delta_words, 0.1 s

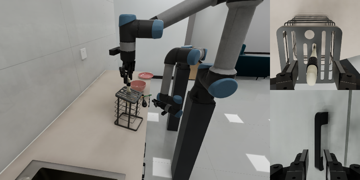R 197 728 1109, -67 0 74, -74 0 -67, 20. L -38 280 643, -2 100 2, 42 -2 91, 45. Camera 952, 0 48 88, 100 0 0

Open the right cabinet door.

R left 22 down 2 away 17 cw 3 open 1 L right 0 open 1
